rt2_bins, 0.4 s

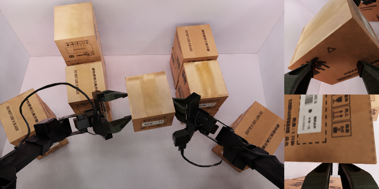R 344 -93 255, 67 66 -33, 36 9 93, 6. L 325 52 253, 41 -87 -26, -72 -14 -68, 69. Camera 11 1 985, 44 0 -90, 0 -100 0

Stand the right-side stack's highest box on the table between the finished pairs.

0 111 134 58 124 128 127 233 109 133 59 128 128 131 0
